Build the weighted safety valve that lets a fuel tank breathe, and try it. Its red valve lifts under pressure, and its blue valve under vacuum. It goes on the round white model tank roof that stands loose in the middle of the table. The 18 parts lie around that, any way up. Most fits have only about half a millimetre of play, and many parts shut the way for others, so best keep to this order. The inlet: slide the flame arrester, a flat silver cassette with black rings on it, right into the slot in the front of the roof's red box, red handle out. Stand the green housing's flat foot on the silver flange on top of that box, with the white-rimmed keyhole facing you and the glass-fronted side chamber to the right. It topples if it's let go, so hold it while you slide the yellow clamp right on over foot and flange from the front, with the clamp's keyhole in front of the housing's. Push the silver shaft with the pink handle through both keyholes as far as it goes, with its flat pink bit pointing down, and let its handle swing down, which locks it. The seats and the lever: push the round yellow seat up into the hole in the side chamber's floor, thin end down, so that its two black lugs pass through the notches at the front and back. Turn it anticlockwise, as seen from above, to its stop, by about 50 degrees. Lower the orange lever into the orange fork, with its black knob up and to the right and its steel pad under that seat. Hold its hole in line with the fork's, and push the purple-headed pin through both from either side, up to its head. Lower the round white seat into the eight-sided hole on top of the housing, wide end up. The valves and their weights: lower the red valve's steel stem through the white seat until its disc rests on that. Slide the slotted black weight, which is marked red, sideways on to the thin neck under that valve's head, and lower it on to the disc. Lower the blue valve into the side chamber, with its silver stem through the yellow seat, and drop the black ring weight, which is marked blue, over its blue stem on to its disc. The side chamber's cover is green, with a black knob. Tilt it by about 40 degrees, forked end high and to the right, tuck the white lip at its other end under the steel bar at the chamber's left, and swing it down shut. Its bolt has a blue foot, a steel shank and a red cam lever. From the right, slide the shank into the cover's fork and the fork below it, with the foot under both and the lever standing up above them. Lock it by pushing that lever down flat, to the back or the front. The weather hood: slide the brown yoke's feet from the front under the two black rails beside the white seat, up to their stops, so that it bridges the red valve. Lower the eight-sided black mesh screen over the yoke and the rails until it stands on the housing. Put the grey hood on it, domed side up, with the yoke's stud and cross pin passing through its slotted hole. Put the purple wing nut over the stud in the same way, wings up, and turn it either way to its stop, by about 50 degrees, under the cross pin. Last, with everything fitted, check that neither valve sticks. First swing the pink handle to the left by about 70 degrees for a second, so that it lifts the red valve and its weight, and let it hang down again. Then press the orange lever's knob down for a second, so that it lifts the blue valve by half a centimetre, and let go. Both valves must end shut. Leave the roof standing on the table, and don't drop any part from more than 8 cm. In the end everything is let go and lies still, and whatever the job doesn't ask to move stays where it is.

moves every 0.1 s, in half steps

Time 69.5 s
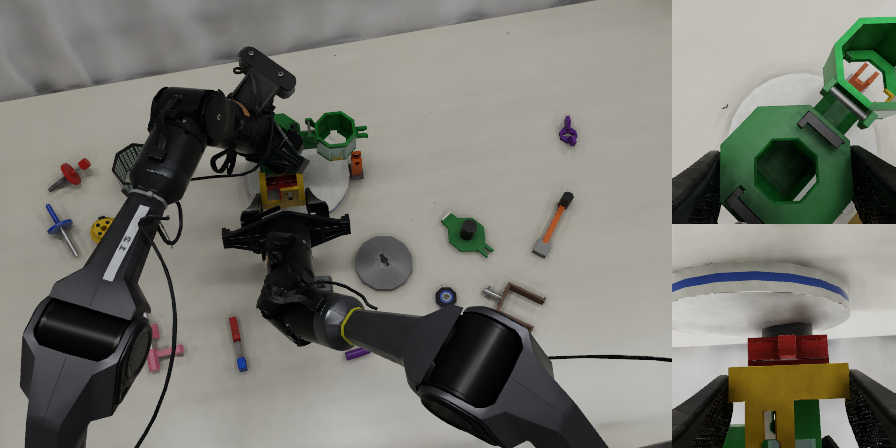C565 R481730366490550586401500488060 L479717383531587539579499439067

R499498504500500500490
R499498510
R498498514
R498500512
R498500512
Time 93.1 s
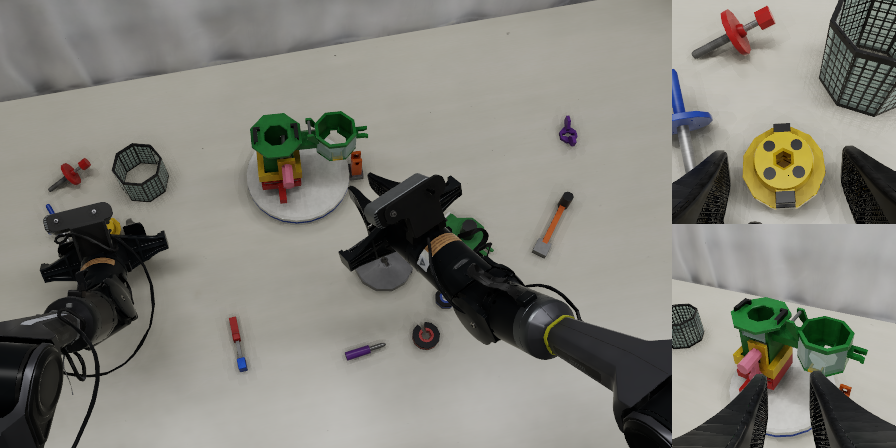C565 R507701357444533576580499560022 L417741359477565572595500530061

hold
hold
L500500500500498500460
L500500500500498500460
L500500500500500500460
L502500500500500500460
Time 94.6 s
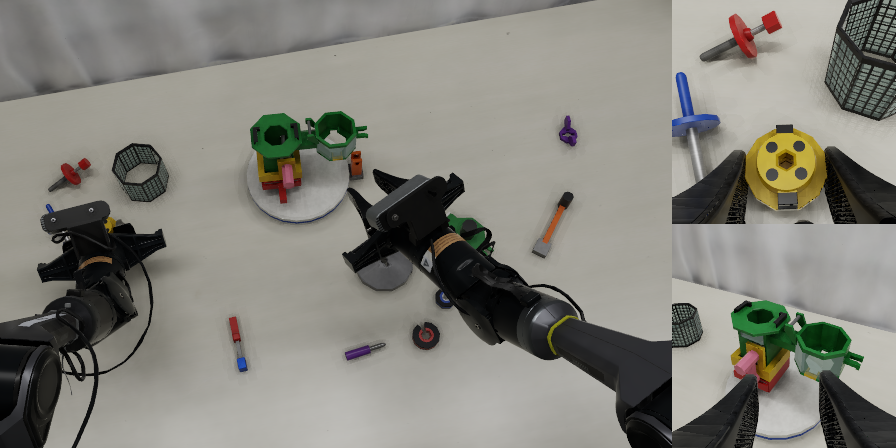C565 R508699357442530576578491562032 L416739359476565572595501531042

R525460495560468462500 L529410528514526516490
R523460479568460457500 L548390545525542528490
R517464464571454453500 L563384555531554537490
R511474445571450453500 L582384553537562543490
R509482431569446455500 L592382549541566544490
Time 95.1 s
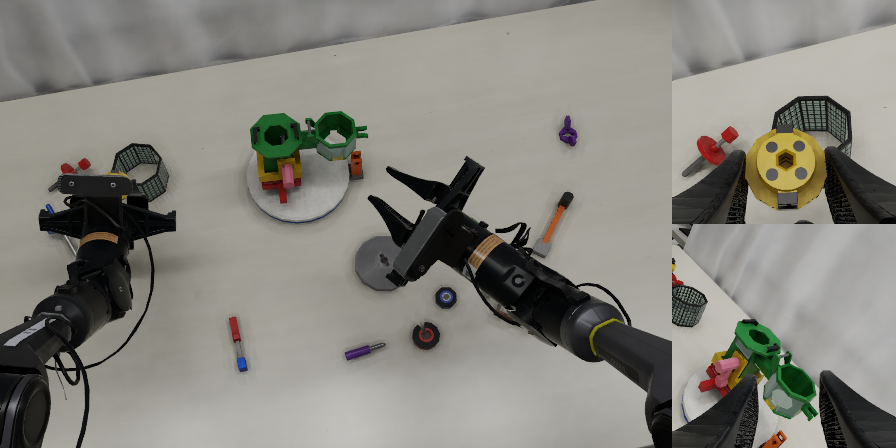C565 R512692351427515567548441565032 L426720369489548587598519502042

R506494412566442458500 L606382534543568542490
R504502398564438460500 L616384524543568540490
R487508418548450470500 L626392507541568538490
R469512445533462480500 L632396494542570536490
R466512479515480490500 L637408472540572536490
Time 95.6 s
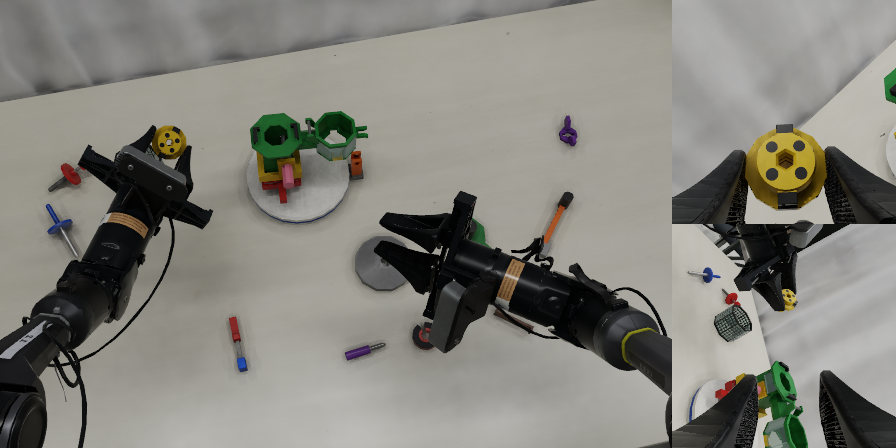C565 R511691335411512543512413547032 L450700373524524594581549467042

R467512502504492497500 L639416458538574535490
R477510509 L638428438536574535490
R488508511 L635440425534576535490
R496508512 L627456408532578535490
R499508510 L621470395529578536490
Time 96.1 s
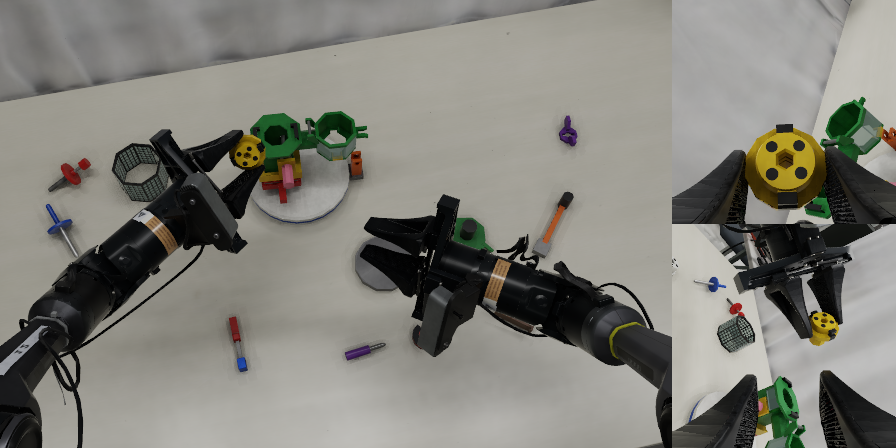C565 R507692334409511540509411545032 L476689360565515574541575448042

R501510510 L607488381525578538490
R501510510 L596500374523578539490
R501508508 L570510386517568537490
R499506506 L552516400512558532490
R499504504 L541514439505536521490
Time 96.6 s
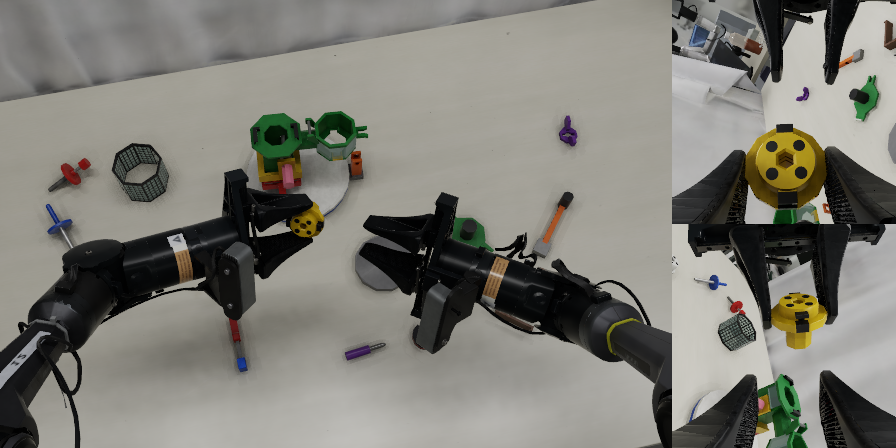C565 R507692335409512541510412546032 L493691338588527538495587451042

R502502502 L536510471503518510490
L529504492501506504490
L522506501
L509508505
L503508506
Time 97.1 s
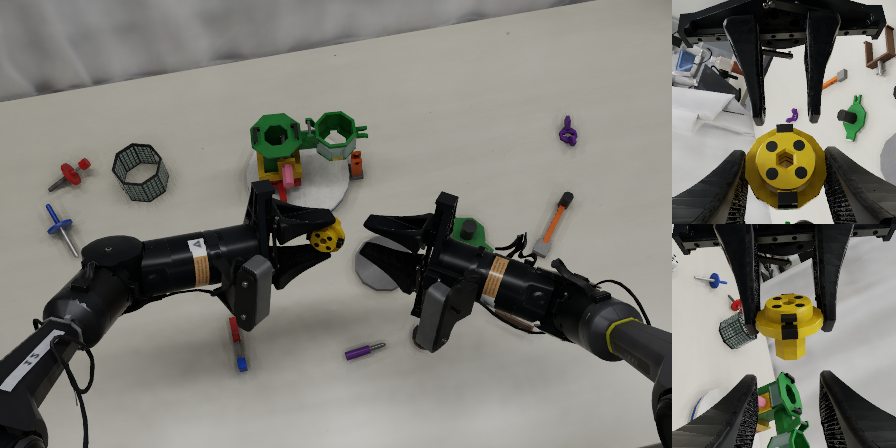C565 R507693335410512541510412547032 L498691335590529532489588453042

L499506508
L499506506
L499506506
L499506506
L499504504
L500504502
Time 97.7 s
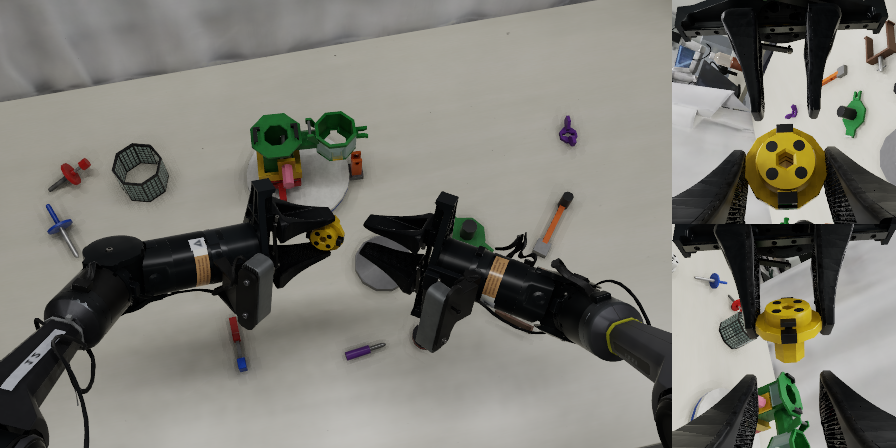C565 R507693335410512541510412547032 L498692336590529534489588453042

hold
hold
hold
R485500506
R472502512
R467504518
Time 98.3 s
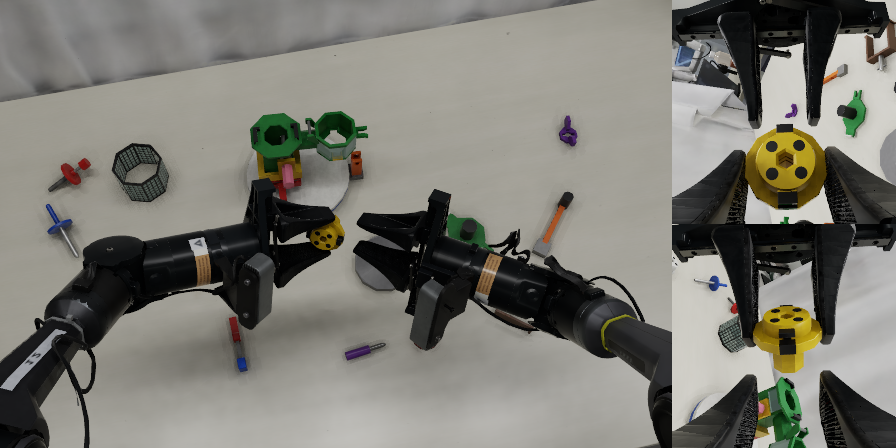C565 R504692336409512540509412547032 L498692336589529534489588453042

R469506520
R471506520
R471506520
R478506517
R484506514
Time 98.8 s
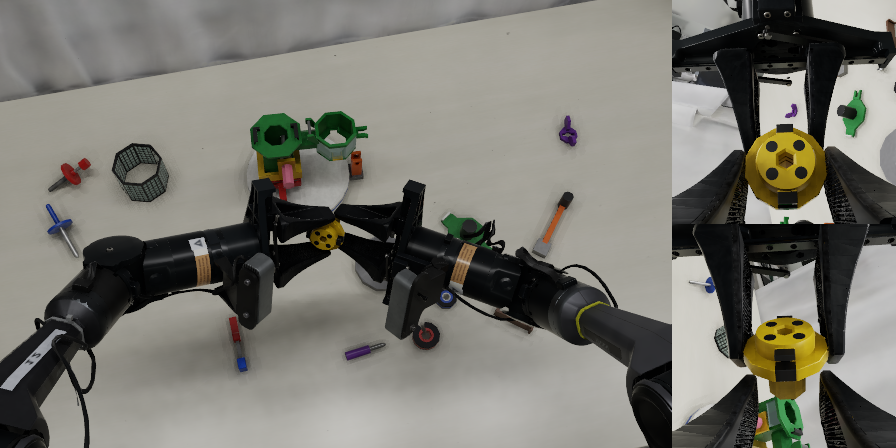C565 R499693339409512540509412547032 L498692336589529534489588453042

R492506511
R497506508
R499504506
R499504504
R499504504
R499504504
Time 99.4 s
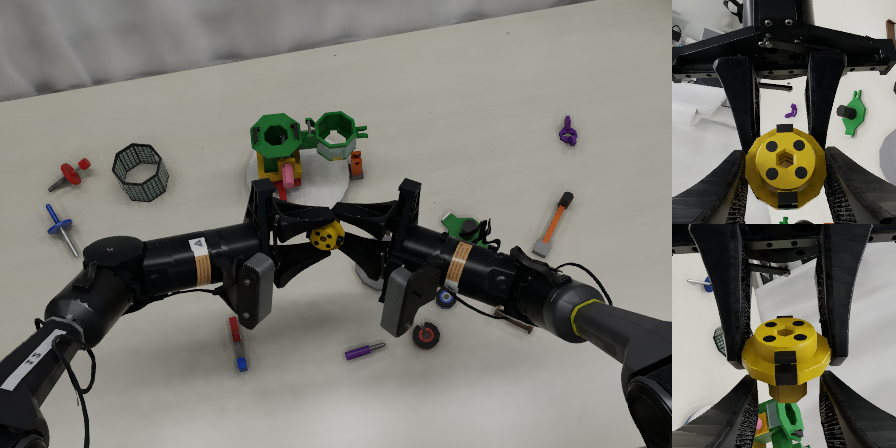C565 R498693340409512540509412547032 L498692336589529534489587453042

R499502504
hold
hold
hold
hold
R500500500502500500468
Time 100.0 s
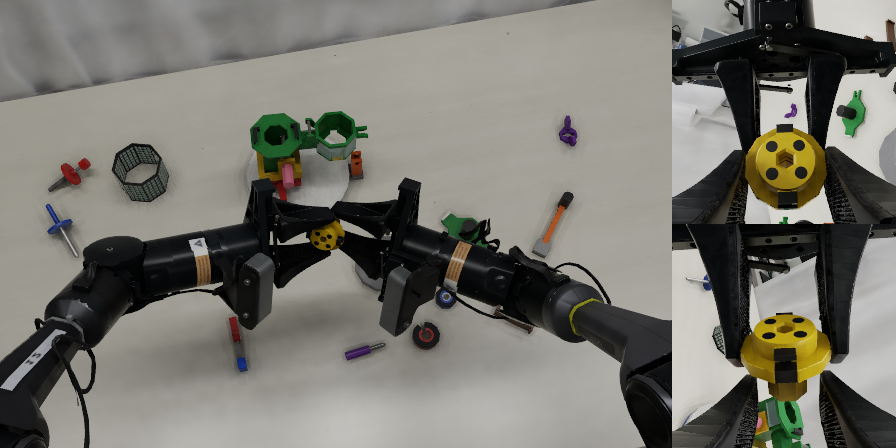C565 R498694340410512541509412547026 L498692336589529534489587453042

R500500500502500500468
R500500500502500500481
R500498500502500500482
R500498500500500500482
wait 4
L500498500500500500514
L500500500500500500511
L500500500500500500509
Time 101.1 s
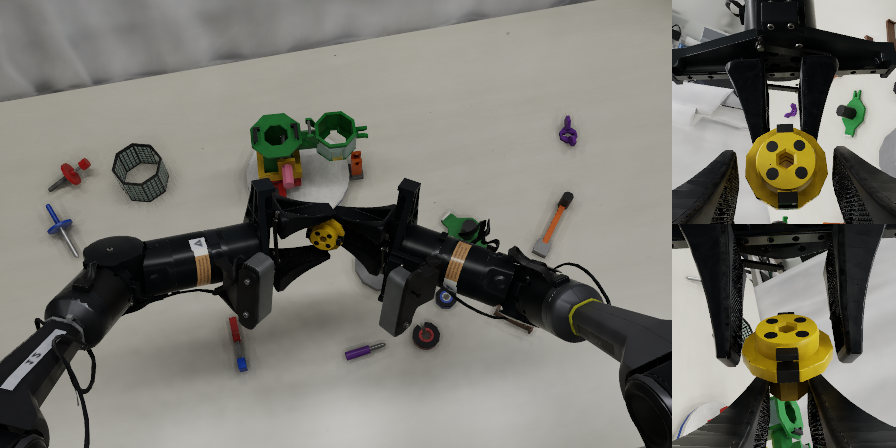C565 R498694340410512541509412546019 L498692336589529534489587452052

hold
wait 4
L485496494
L467492488498500500500
L460488481
L454480480
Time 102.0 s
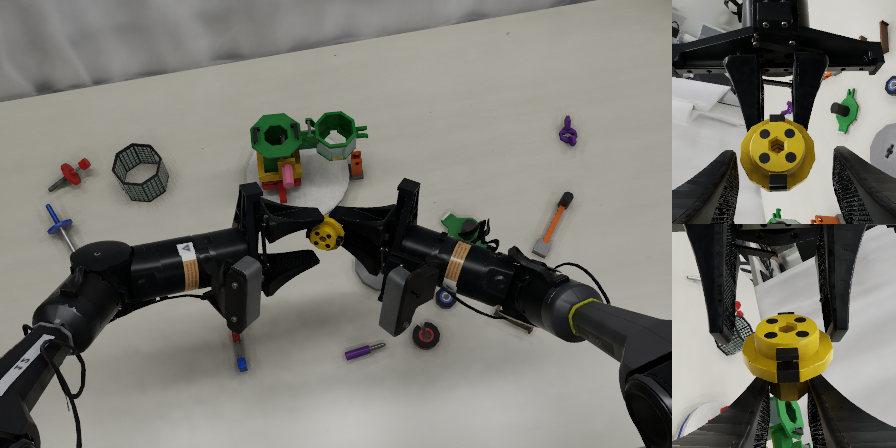C565 R498694340410513541509412547019 L494692334589530534490586451052

L470484486
L485488492
R495482493501500504490 L477486491
R489466488503500508490 L464482485
R483444479506500515490 L451480489489488490500
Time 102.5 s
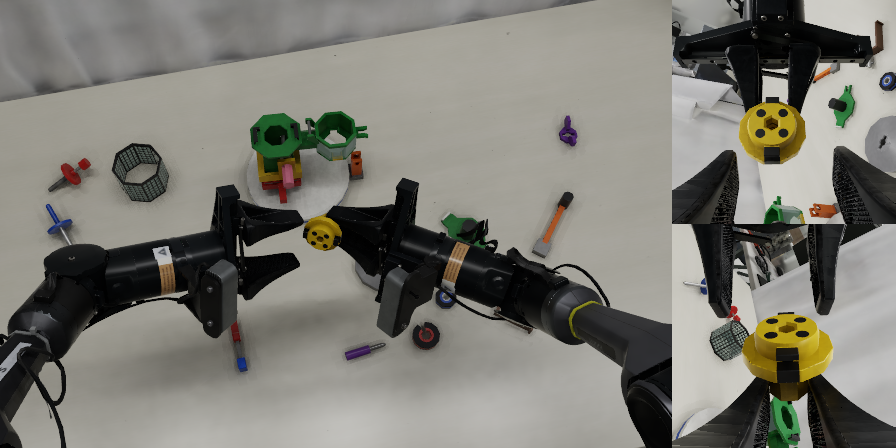C565 R496691339409510541511412546019 L488690333589530534491586450052

R477430475508500519490 L446480493476478481500
R476416469509498523490 L441486502460464470500
R475408462509498525490 L438488512451454461500
R474386456503500537490 L435492516448450455500
R470364450498502548490 L433494517448448453500
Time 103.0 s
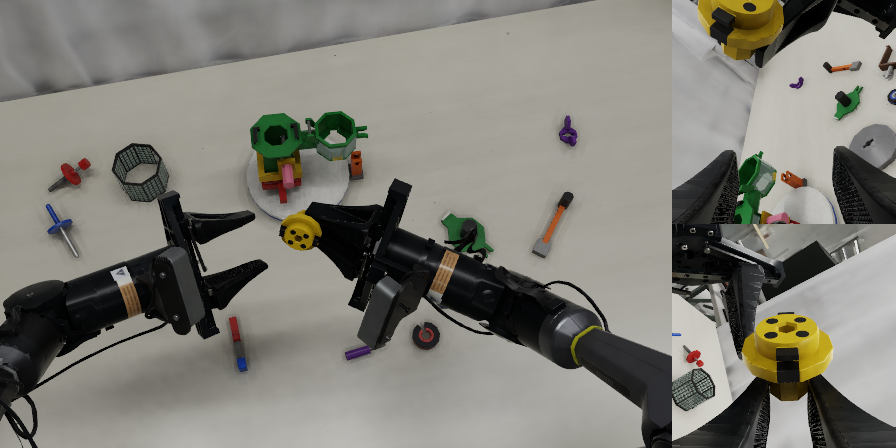C565 R490674332409493541526413543019 L477690334584524549525564428052

R474406495472516557490 L427500514450448451500
R481454540450526560490 L425502514450448451500
R493526582435536552490 L422506510452448449500
R500580605428542543490 L420508507454448449500
R510614602431544531490 L427508504462452454500
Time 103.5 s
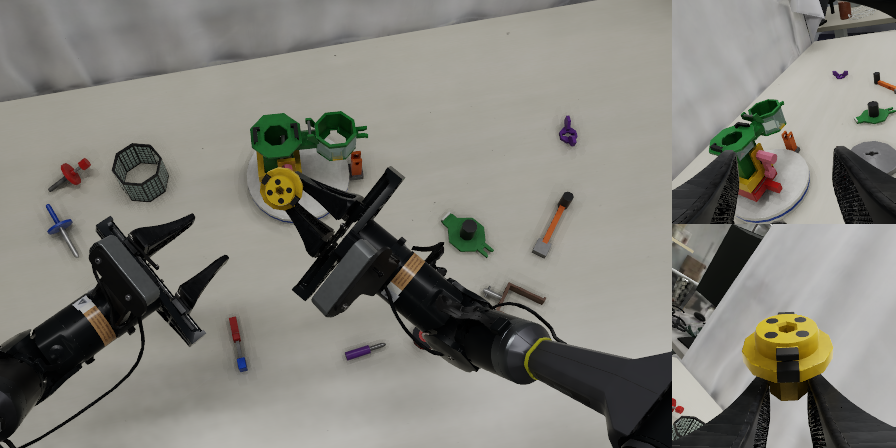C565 R487673342425484564562448559019 L462693335569519570567521429052

R516628593438542526490 L435508501469458462500
R524634578447542521490 L451504502479470473500
R529636568451544518490 L464500501487480480500
R537636557457546516490 L478496501495488489500
R543638552460546515490 L486494500499494496500
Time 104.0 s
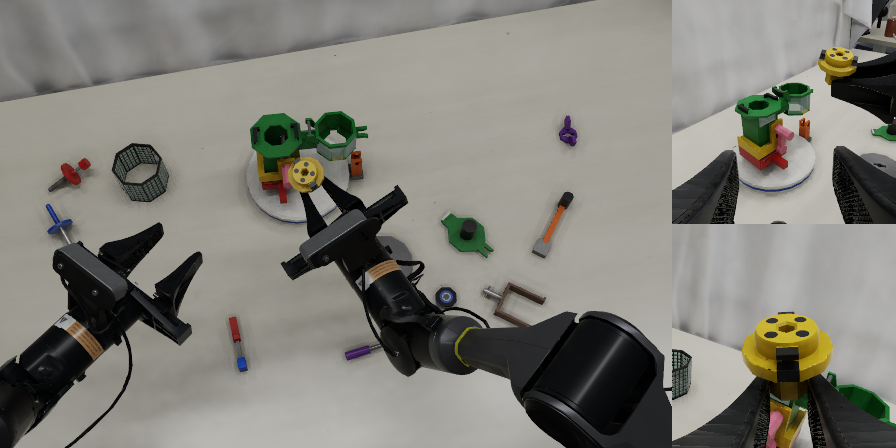C565 R492702358451506587585480549019 L454695335559520578580498440052

R548640547464548513490 L492490501
R551638541468548512490 L494490501
R545622540476546511490 L494492501
R541606544484542512490 L494492501
R521568555496532512490 L496494501
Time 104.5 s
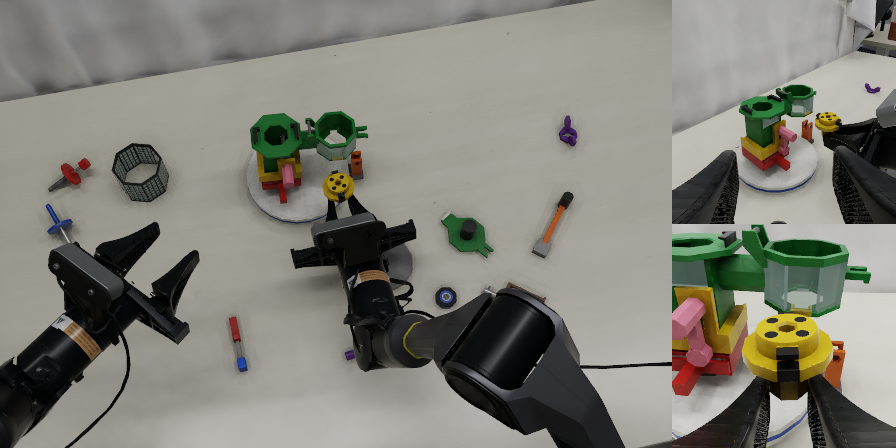C565 R501729367479523595597496523019 L454694335558519579581498441052

R506538563505522511490 L498496500
R495516570511514508490
R496508574511510506490
R501502567510508501490
R502502557506504497490
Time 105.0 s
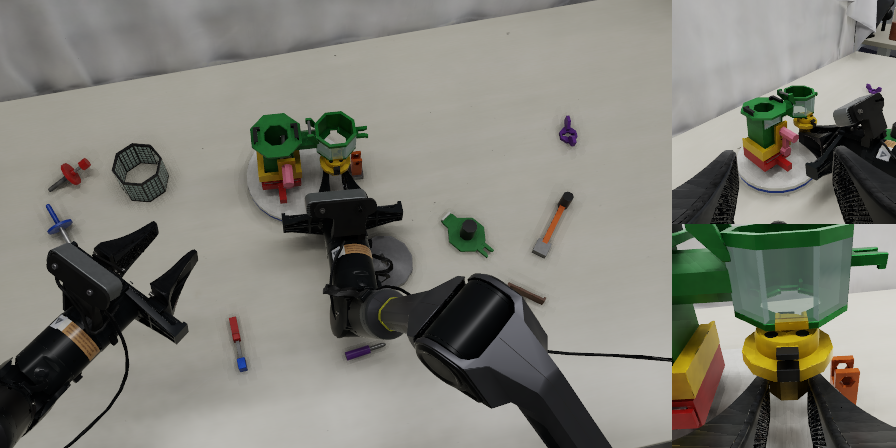C565 R499732380486517598599503513019 L453694335558519579581498441052

R503504541503500494490
R500506528499498492490
R500508514499498492490
R499508506499498492490
R502508502501498494490
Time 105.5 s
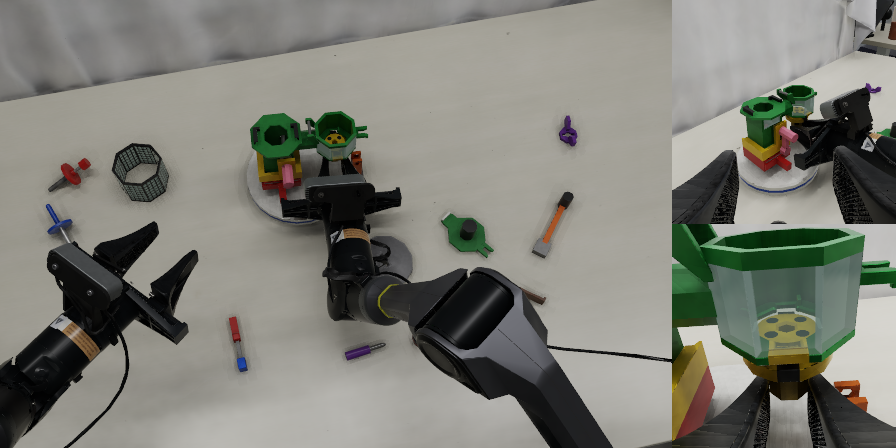C565 R499732385487517598599503513019 L453694335558519579581498441052

R502508502501498494490
R504508503501498494490
R502506502501498494490
R502504502
hold
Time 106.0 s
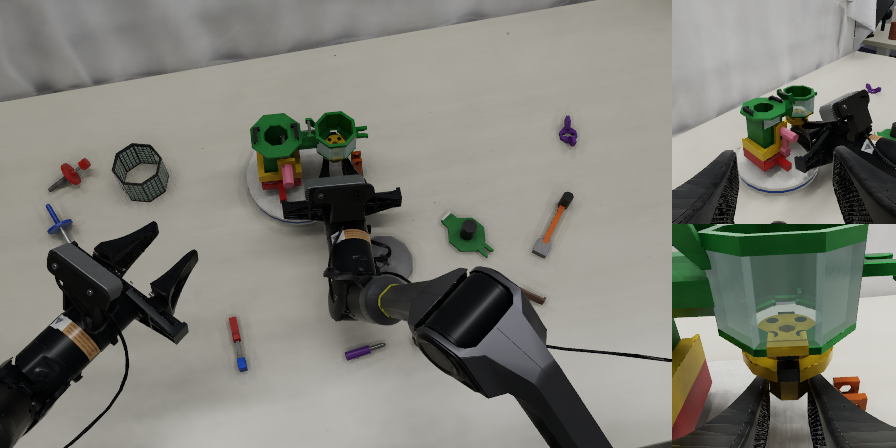C565 R499733385487517598599501513019 L453694335558519579581498441052

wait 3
R501500496
R499500490500502502490
R499498492
R499494492
R501494492
R501496494
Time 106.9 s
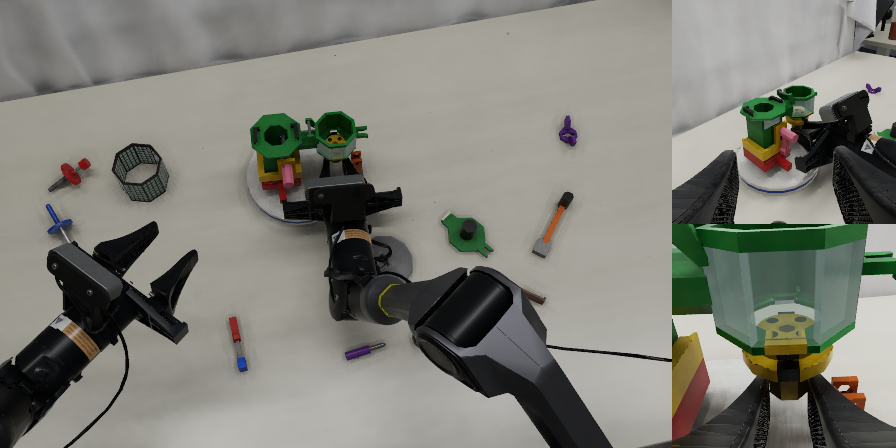C565 R499733385487517598599500513020 L453694335558519579581499441052

R501496494
R501494494
R501494494
R501494494
R501492496
R500492498
R500494500
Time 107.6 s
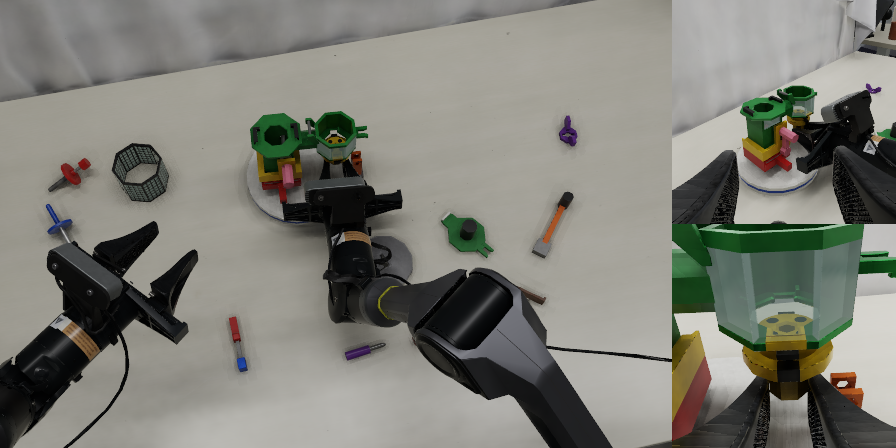C565 R499733384487518598599501513020 L453694335558519579581499441052

hold
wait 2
R500496500
R500494500
R500494500
R500496500
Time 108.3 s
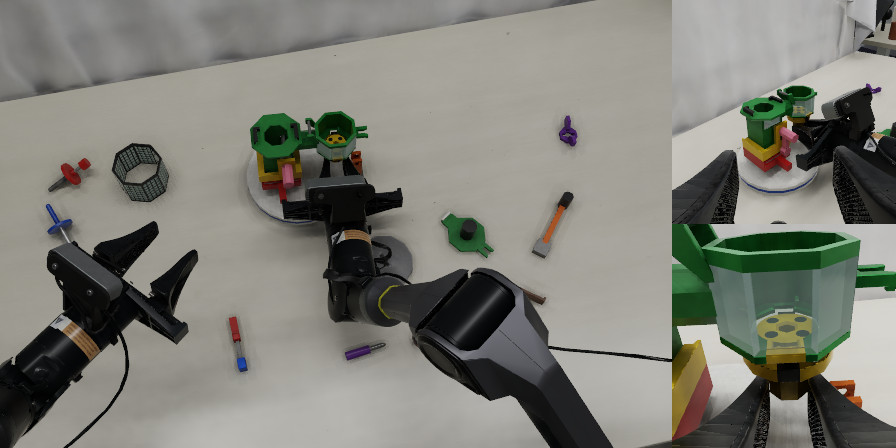C565 R499731384488517598599501512020 L453694335558519579581499441052

R500496500
R500496500
R504492503
R503488504500498498490
R501490504
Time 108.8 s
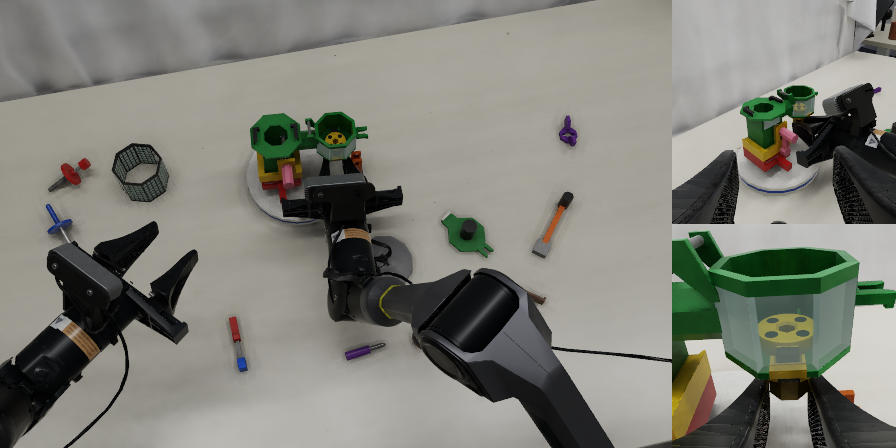C565 R499730384487516598599501513020 L453694335558519579581499441052

R502494502
R500494502
R499494504
R499494504
R499494504
R499494504
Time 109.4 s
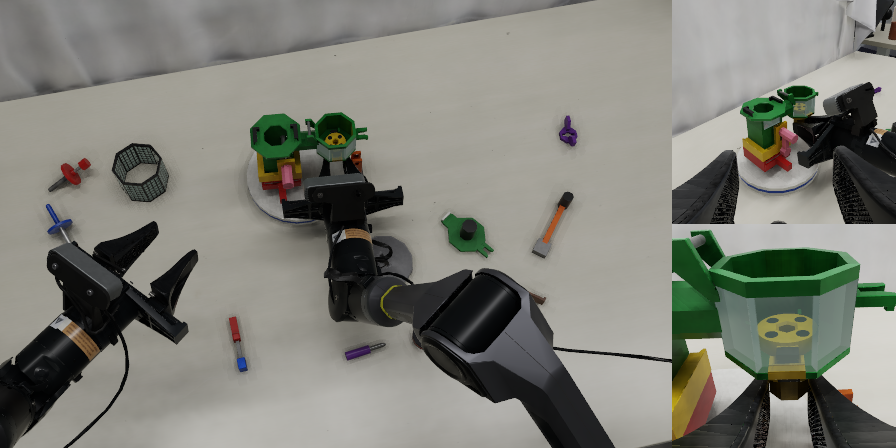C565 R499729383487517598599500513020 L453694335558519579581499441052

R499494504
R499494504
R501496504
R501496504
R500496502
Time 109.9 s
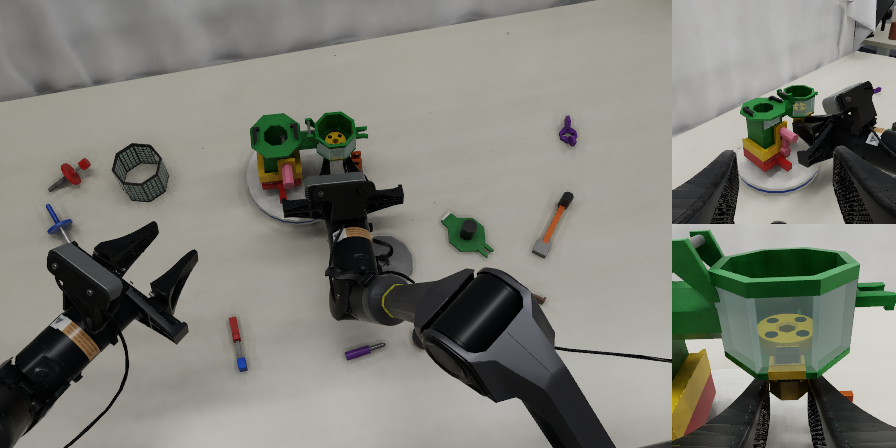C565 R499729384487518598599500514020 L453694335558519579581499441052

R500496502
R500496502
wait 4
R500500500500488502490
R500502500500478502490
R502502500500470502490
R500500498500466502490
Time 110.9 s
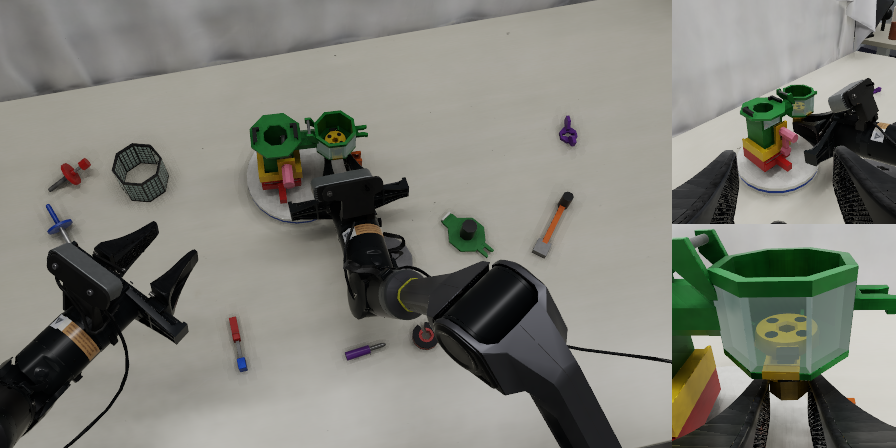C565 R499729384475517595597499526020 L453694335558519579581499441052

R500500498500466500490
R500500498500466502490
R500500498500464502490
R500500498500464502490
R498500500500464502490
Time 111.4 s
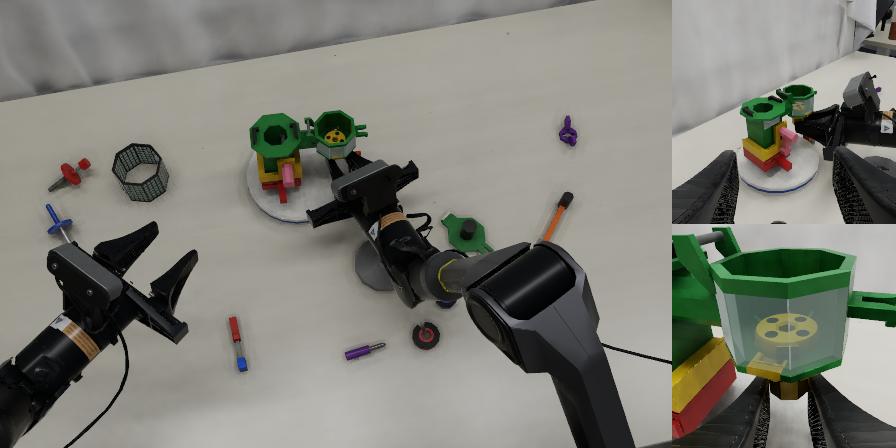C565 R499729384451517586587499550020 L453694335558519579581499441052

R498502502500464502490
R498502500500464502490
R498502500500464502490
R496502499499464504490
R496502501499464504490
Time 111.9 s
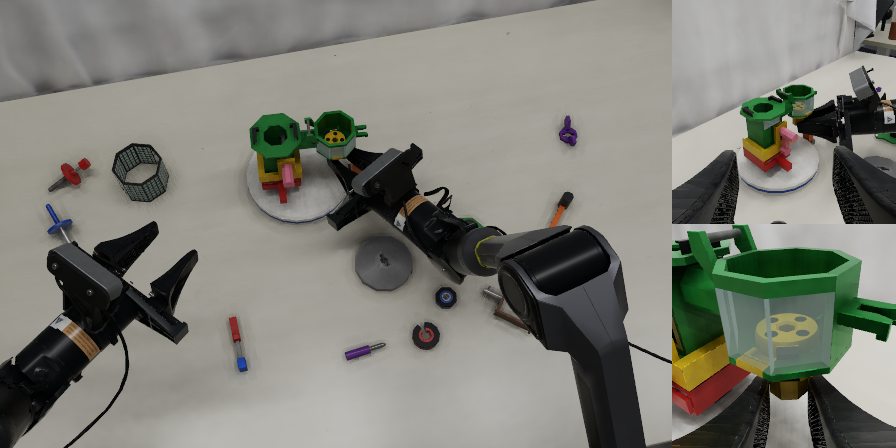C565 R499729384431518570571499571020 L453694335558519579581499441052

R496502501499462504490
R496502499499462504490
R496502497500462502490
R497504496500462502490
R497502496498474502490
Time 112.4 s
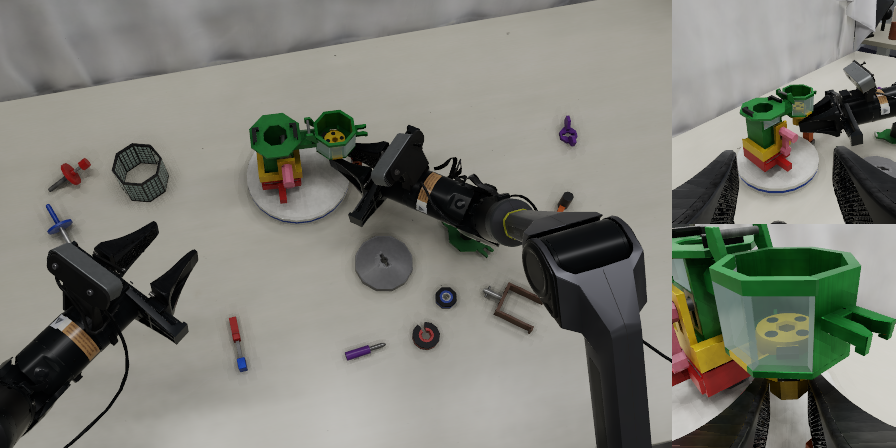C565 R499729385415519550550498586020 L453694335558519579581499441052

R497502496497486504490
R494502497497494506490
R496502497
R496502497
R496502497
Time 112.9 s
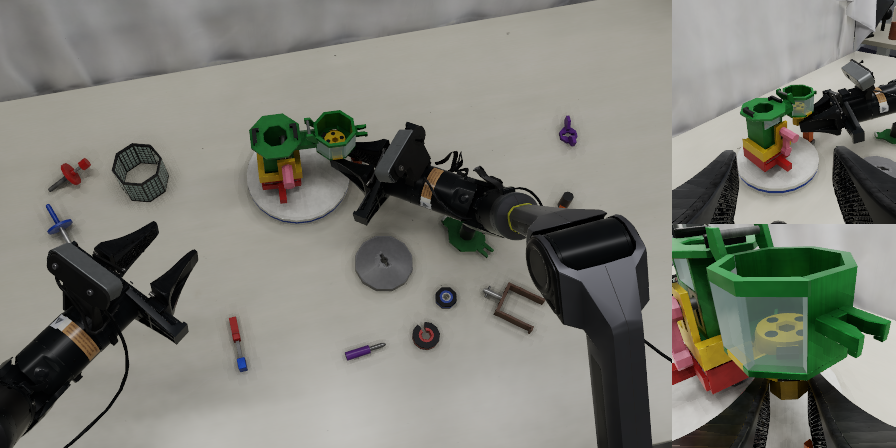C565 R499729384413518546547500588020 L453694335558519579581499441052

R496502497
R496502497
R496502497
hold
hold
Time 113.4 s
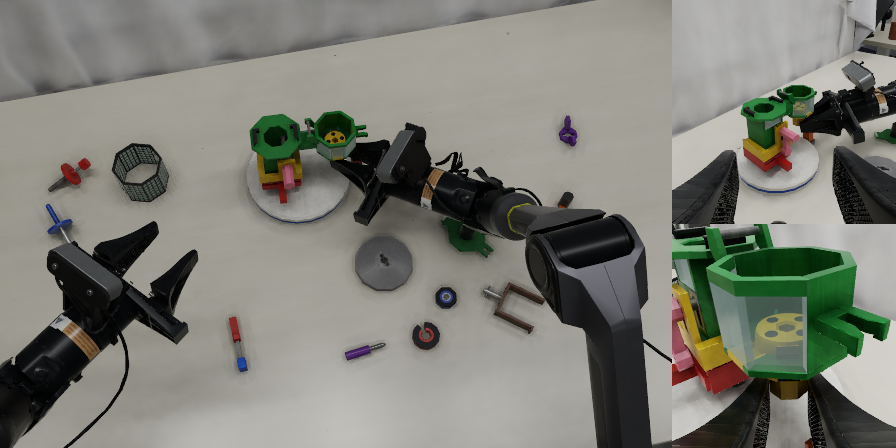C565 R499729384413517546547500589020 L453694335558519579581499441052

hold
hold
R498500500500500500514
R500500500500502500514
R500500500500502500512
R504508503
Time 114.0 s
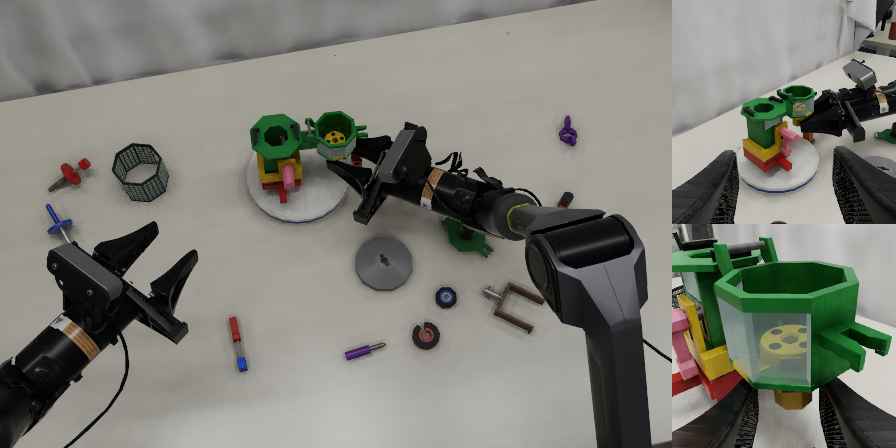C565 R499728384412515546546501589032 L453694335558519579581499441052

R504510503499502494500
R504510503499502494500
R504510503
R502508500
R502504500
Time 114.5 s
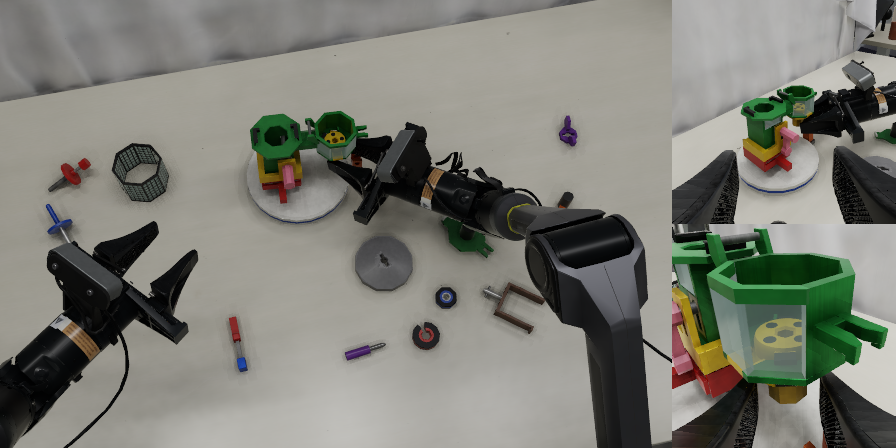C565 R499729385413516546547500588032 L453694335558519579581499441052

R513498492
R524494485500498498500
R543492480501500496500
R559490480503504494500
R580490503506518487500
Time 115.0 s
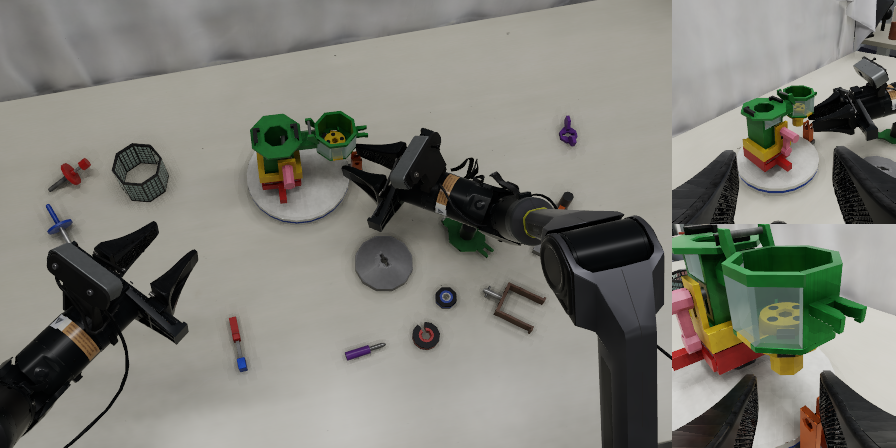C565 R506728382415520548549498587032 L453694335558519579581499441052

R592492524509530477500
R607498547510540467500
R621504563511546461500
R632508568510546457500
R642512568508546457500
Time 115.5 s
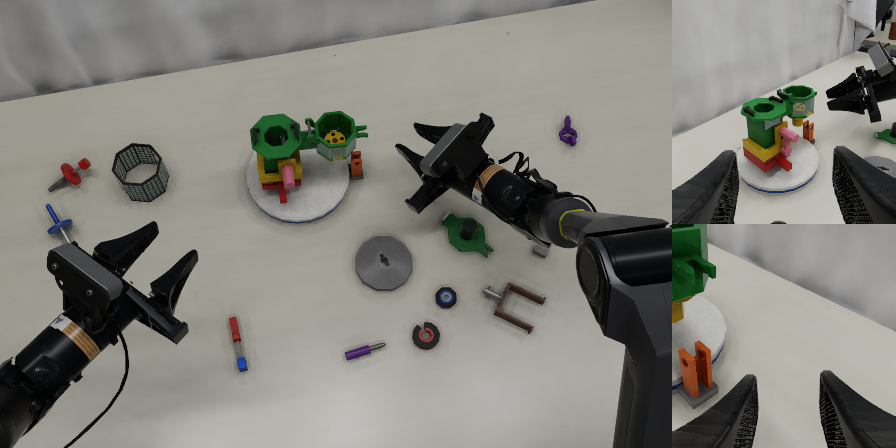C565 R527728391437534570566477571032 L453694335558519579581499441052

R650512558502546456500
R655512551500546456500
R658512537494544455500
R660512528490542456500
R662512512481538459500
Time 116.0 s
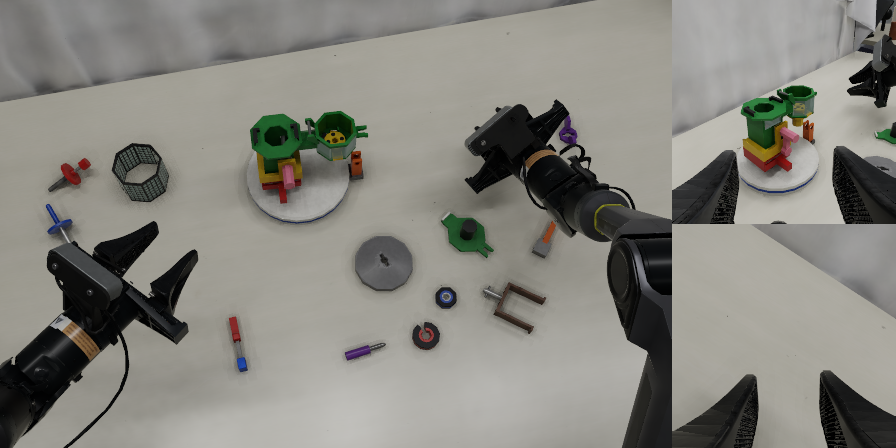C565 R558732399474552582573455552032 L453694335558519579581499441052

R661510501477536461500
R649510486472532466500
R636510476472528470500
R622510462467524477500
R614510451464520481500
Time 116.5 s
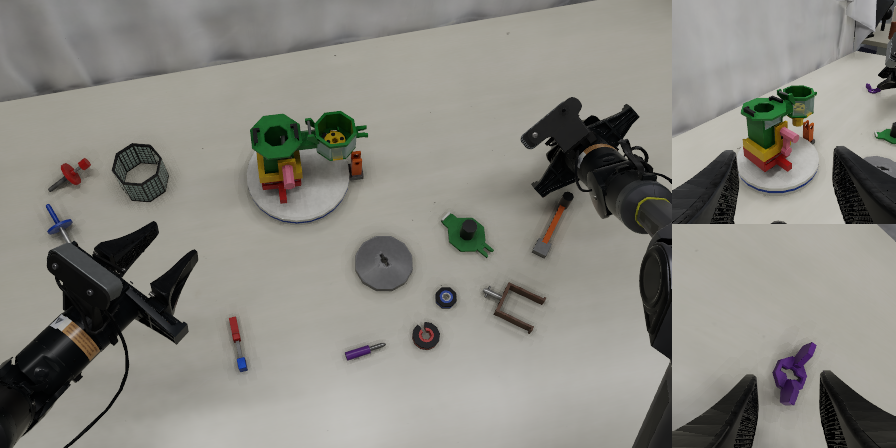C565 R585735394503571571571448548032 L453694335558519579581499441052

R602508429453514490500
R568504445464508497500
R560504429457502504500
R532490411453488522500
R513478389445474537500
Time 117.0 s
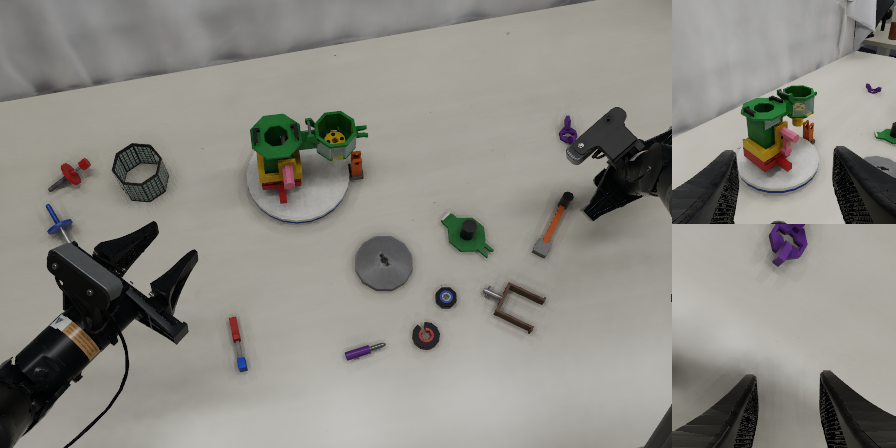C565 R599736378503590544572467562032 L453694335558519579581499441052

R468450407461454553500
R433430430475442563500
R427448472493446556500
R436474499502456543500
R460510509503476525500
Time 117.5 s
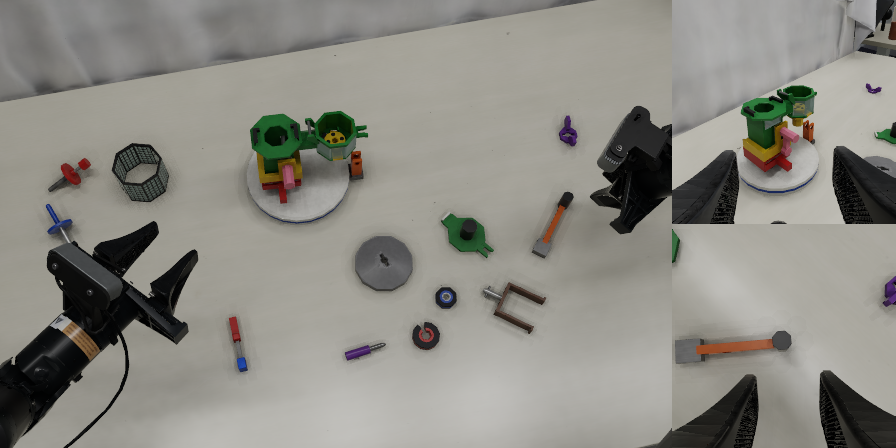C565 R588726369460588527552498585032 L453694335558519579581499441052

R479534507500490512500
R494530503497498506500
R498520502
R500516500
R502514500
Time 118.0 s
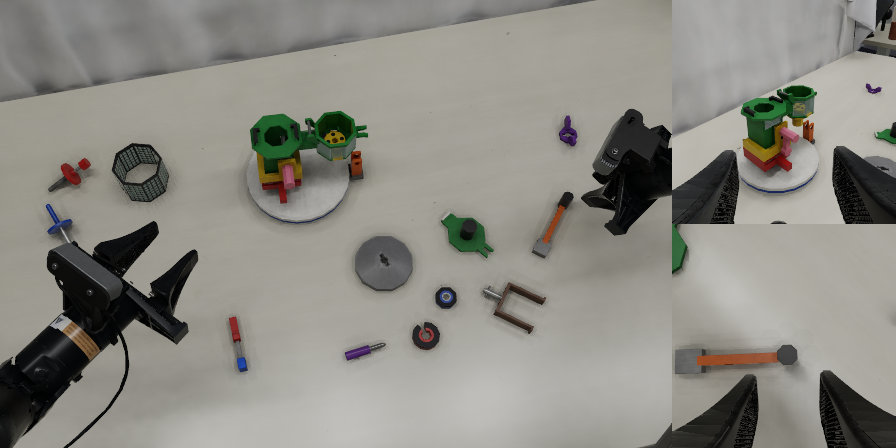C565 R586728370457586526550499587032 L453694335558519579581499441052

R502512502
R500514502
R500510502
R502506502
hold
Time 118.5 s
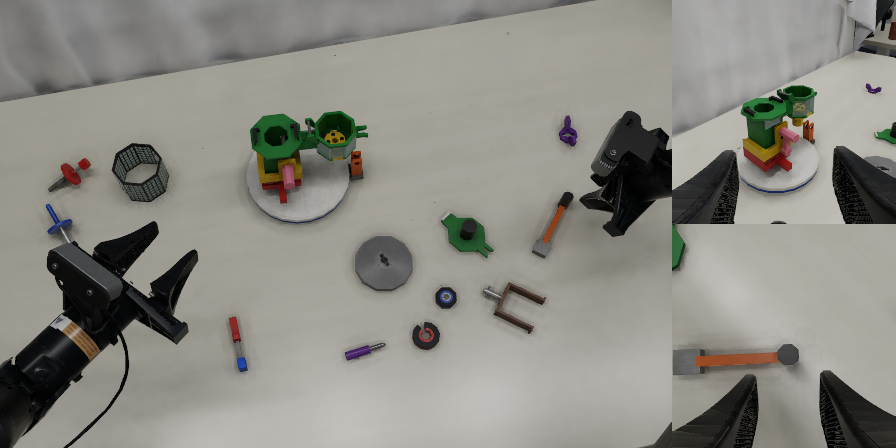C565 R586730370456586525550500587032 L453694335558519579581499441052

hold
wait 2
R493514505502498500500
R487530508
R483538510
R479542509
